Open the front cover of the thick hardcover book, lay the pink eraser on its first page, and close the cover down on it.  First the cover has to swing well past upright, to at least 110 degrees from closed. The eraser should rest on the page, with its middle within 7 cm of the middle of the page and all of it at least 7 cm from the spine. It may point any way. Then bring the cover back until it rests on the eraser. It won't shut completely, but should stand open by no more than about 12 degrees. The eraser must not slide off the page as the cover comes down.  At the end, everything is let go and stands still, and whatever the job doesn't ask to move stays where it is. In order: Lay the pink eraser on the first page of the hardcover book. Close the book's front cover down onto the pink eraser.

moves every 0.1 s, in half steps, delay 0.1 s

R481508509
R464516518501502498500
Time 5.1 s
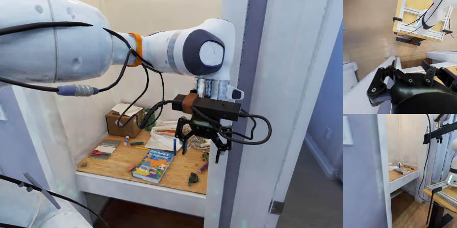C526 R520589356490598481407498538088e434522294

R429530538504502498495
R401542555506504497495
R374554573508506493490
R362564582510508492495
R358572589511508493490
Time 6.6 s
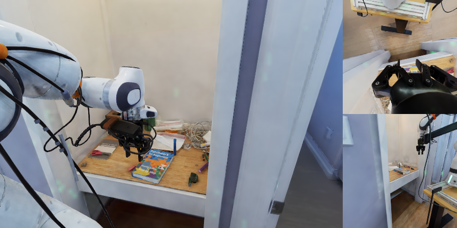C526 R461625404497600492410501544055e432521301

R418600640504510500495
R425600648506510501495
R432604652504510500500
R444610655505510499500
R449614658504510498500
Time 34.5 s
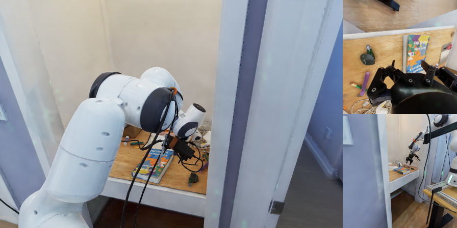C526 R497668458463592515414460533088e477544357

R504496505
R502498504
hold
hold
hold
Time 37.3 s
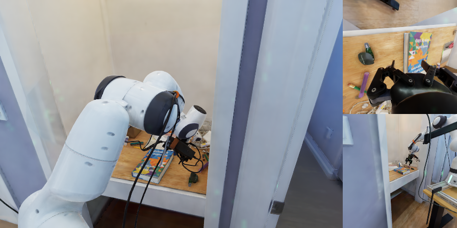C526 R497669460462591515415459533088e479547360

R495496485
R495504485
R496502486
R498500487
R500498493
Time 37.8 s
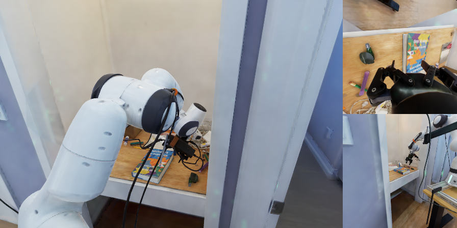C526 R497668459462591514415459533088e478545359

R500494496
R498494499
R497494501
R496496502
R497498505
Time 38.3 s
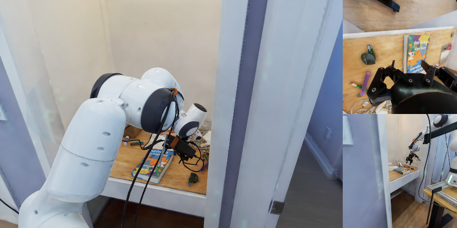C526 R497667458462591514414460532088e478544358

R499500506
R500502504
hold
hold
hold
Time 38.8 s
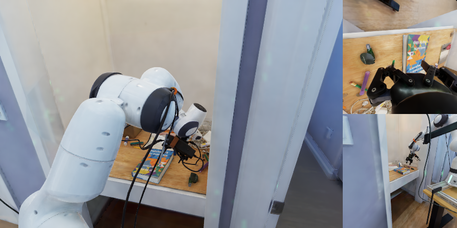C526 R497667458462591515414459532088e478544358

hold
hold
hold
hold
hold
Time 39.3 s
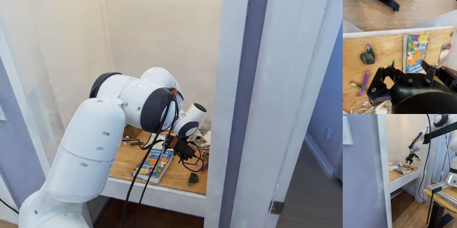C526 R497667458462591515414459532088e478544358

hold
hold
hold
hold
hold
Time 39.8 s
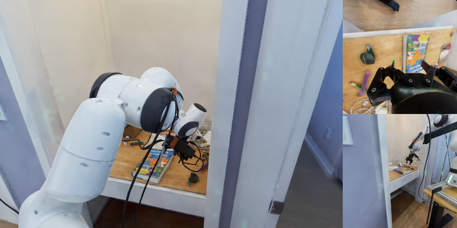C526 R497667458462591515414459532088e478544358

done
